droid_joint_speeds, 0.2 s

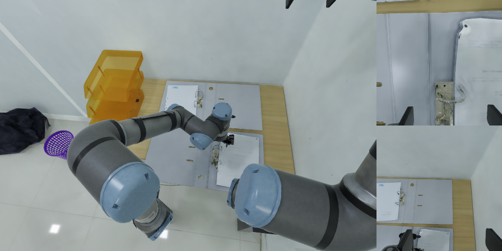R joints 76 -102 46 -62 -84 -12, 374 -227 734, 48 -1 -87, -1 -100 1, 88. L joints -125 -96 -124 -50 91 -32, 295 -56 90, 1 0 -100, -5 -100 0, 88. Camera -136 -15 1004, 50 12 -86, 10 -99 -7

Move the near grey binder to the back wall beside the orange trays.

[0.00, 0.00, 0.00, 0.00, 0.00, 0.00, 0.00, 0.00, -0.10, -0.04, 0.12, -0.01, 0.00, 0.08]
